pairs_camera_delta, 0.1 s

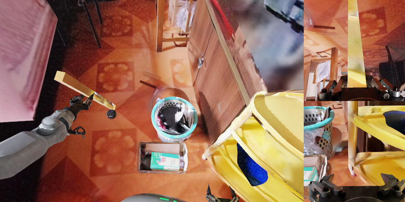R 315 398 931, 7 -43 90, 100 9 -4, 97. L -314 -36 1007, 24 -53 82, -96 -23 14, 33. Camera 1246, 0 -50 -86

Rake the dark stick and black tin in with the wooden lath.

L: position x=-2 y=+10 z=-2 rotation rx=-0.4 ry=-0.1 rz=+0.0 grip=-33
